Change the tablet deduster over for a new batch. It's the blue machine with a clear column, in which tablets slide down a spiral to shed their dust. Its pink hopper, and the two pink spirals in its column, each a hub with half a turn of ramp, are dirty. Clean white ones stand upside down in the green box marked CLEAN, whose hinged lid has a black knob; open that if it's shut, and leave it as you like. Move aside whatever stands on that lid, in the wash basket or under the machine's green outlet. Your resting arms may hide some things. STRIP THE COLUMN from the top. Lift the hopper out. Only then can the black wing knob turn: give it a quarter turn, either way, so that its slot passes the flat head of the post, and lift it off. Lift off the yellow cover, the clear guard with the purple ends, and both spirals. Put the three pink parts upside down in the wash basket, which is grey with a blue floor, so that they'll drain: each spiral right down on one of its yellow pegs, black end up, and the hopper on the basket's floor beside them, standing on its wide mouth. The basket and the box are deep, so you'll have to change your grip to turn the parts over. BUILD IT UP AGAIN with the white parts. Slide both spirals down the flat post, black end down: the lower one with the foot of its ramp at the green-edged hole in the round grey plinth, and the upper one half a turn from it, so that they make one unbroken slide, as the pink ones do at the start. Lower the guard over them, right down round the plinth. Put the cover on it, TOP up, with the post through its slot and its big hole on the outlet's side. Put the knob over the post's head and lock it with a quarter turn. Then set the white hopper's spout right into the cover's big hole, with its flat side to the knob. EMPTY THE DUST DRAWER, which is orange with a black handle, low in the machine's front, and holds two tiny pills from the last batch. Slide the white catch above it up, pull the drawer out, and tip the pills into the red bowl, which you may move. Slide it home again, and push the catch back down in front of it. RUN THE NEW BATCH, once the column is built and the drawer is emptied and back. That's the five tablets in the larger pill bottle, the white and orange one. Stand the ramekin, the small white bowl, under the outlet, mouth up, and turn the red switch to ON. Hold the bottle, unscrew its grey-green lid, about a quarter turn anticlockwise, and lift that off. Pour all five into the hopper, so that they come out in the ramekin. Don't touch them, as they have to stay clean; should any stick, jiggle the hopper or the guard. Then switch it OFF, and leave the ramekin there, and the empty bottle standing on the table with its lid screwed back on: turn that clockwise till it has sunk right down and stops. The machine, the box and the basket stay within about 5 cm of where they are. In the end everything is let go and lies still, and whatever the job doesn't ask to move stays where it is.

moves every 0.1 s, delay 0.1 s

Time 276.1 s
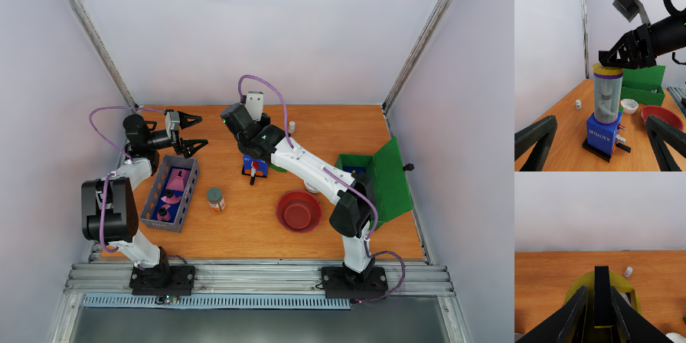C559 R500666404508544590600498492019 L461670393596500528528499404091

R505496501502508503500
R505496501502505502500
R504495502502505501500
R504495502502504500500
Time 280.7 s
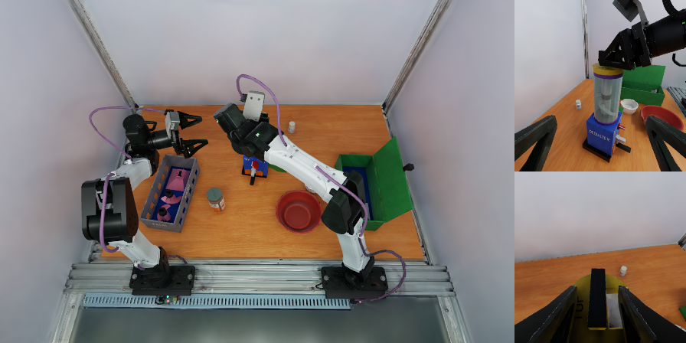C559 R501665404516542589598499483040 L461670393596500528528499404091

R501475483
R500475480
R511485471496502497522
R521497465494503494522
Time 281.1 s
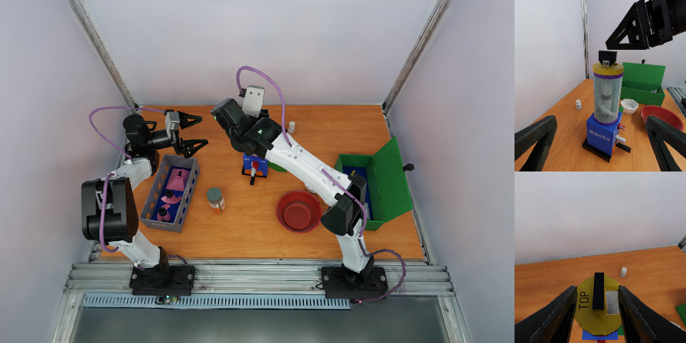C559 R500655400513542590599503485043 L461670393596500528528499404091

R537516454490504490515
R551521445488504489500
R561523439487505489500
R563523439487505490500
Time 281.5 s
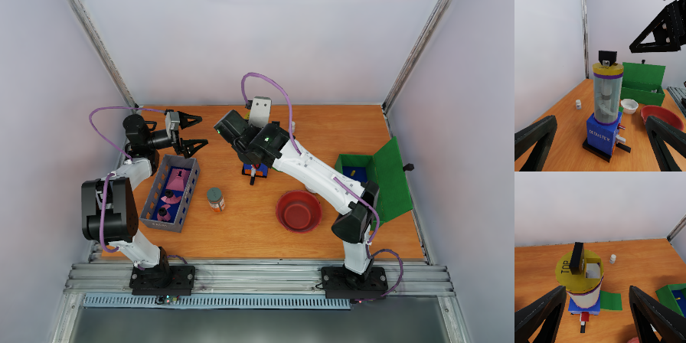C559 R508658386516550585599494485061 L461670393596500528528499404091

R561529441486504490500
R559536441483503490500
R558540442481502490500
R557541443479502491500
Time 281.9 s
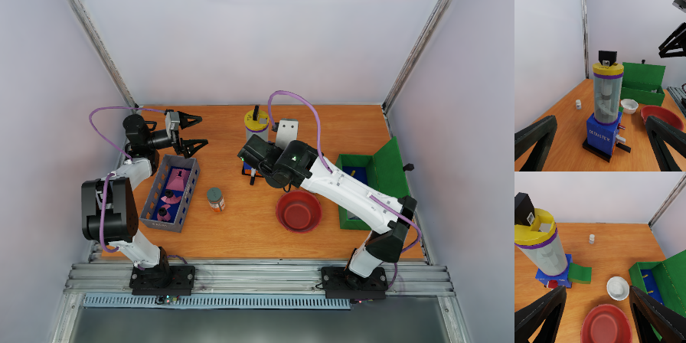C559 R526662368521558579598485485061 L461670393596500528528499404091

R558543445477502491500
R559545446475501491500
R560549450473500492500
R560551452471499493500
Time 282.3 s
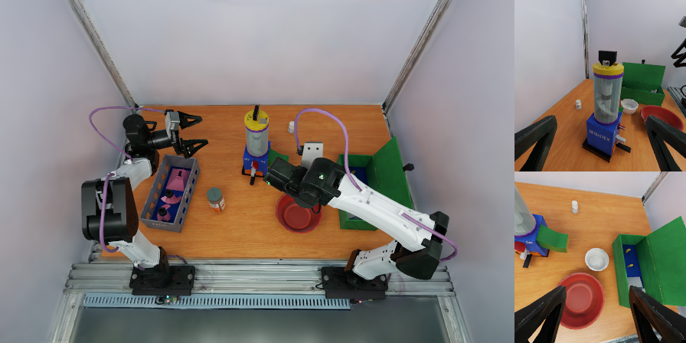C559 R543671352523571567597479489061 L461670393596500528528499404091

R561553460469498496500
R561554466468496497500
R554555477468494500500
R544553487470492503500
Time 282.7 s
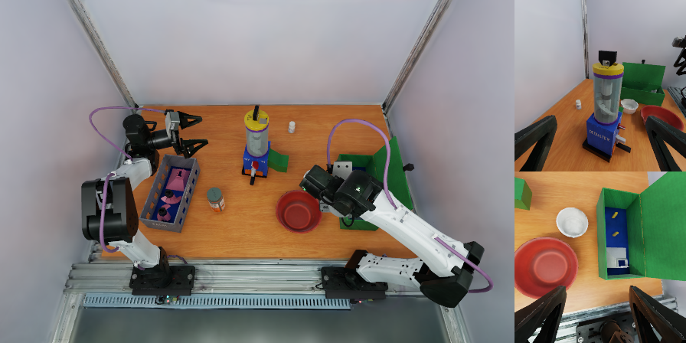C559 R564683341525585546597476491061 L461670393596500528528499404091

R532551503473491507500
R526551514475490511500
R522554531476491515500
R520557544477493519500
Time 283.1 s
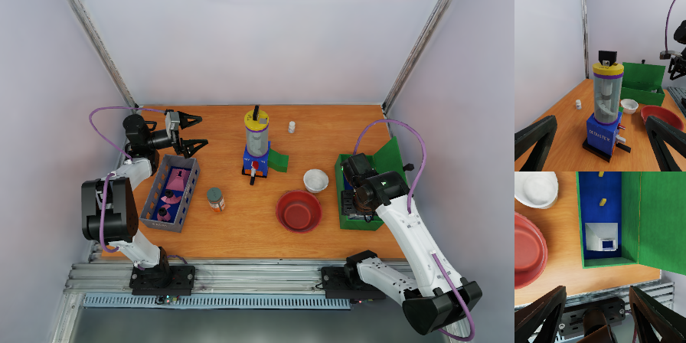C559 R579695340521595524598481490061 L461670393596500528528499404091

R515552545481494519500
R510544540486496518500
R502523528495496513500
R498506519501497508500
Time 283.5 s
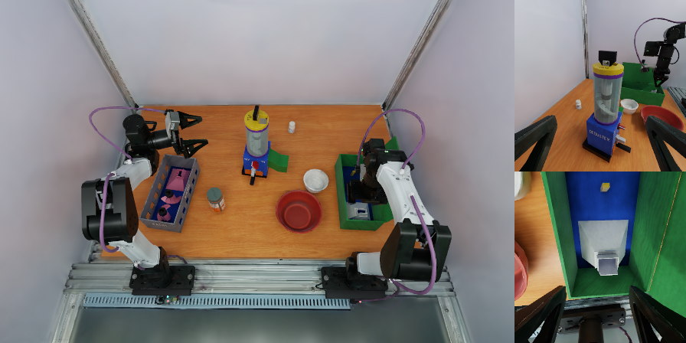C559 R586711350506600499599494492061 L461670393596500528528499404091

R496502509502497505500
R497503503500498504500
R498504501499499503500
R499504501
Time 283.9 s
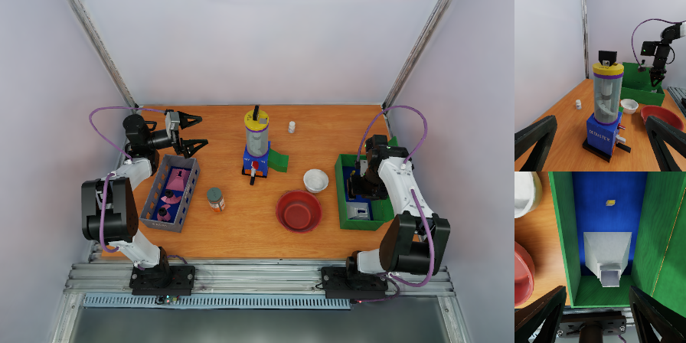C559 R586711354503600502600497494061 L461670393596500528528499404091

R499504501
R500504500
R500503500
hold
